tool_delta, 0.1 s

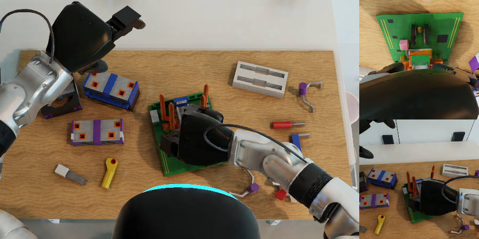R 15 787 303, -11 86 49, -98 -1 -21, 41, tips -31 58 136, -31 106 128, -56 40 57. L -96 634 390, 43 82 38, 65 -57 51, 79, tips 11 38 133, 9 130 136, 43 42 57. Camera 859, -1 92 38, 100 1 0

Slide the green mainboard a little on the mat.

R507501483499503499507t500500500i500500500 L500500500500500500505t500500500i500500500
